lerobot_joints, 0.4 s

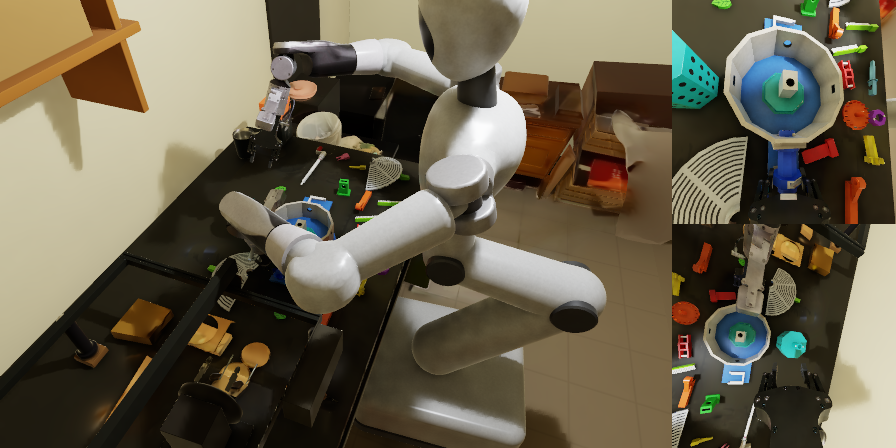R joints 90 29 -82 -73 17 30 68, 539 -30 253, 19 40 -89, 95 16 28, 44. L joints -73 40 93 -75 -19 33 -70, 420 173 42, -17 -25 -95, -98 -3 18, 47. Camera 44 879 976, 21 -69 -69, -96 -29 0
{"right_j1.pos": 90.1, "right_j2.pos": 28.5, "right_j3.pos": -82.0, "right_j4.pos": -73.3, "right_j5.pos": 16.7, "right_j6.pos": 30.4, "right_j7.pos": 68.4, "right_grip.pos": 64, "left_j1.pos": -73.0, "left_j2.pos": 39.9, "left_j3.pos": 92.5, "left_j4.pos": -74.6, "left_j5.pos": -19.3, "left_j6.pos": 32.7, "left_j7.pos": -70.1, "left_grip.pos": 68}

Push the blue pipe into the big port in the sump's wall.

{"right_j1.pos": 90.1, "right_j2.pos": 28.5, "right_j3.pos": -82.0, "right_j4.pos": -73.3, "right_j5.pos": 16.7, "right_j6.pos": 30.4, "right_j7.pos": 68.4, "right_grip.pos": 64, "left_j1.pos": -73.3, "left_j2.pos": 39.0, "left_j3.pos": 92.8, "left_j4.pos": -73.0, "left_j5.pos": -19.5, "left_j6.pos": 32.4, "left_j7.pos": -71.2, "left_grip.pos": 13}
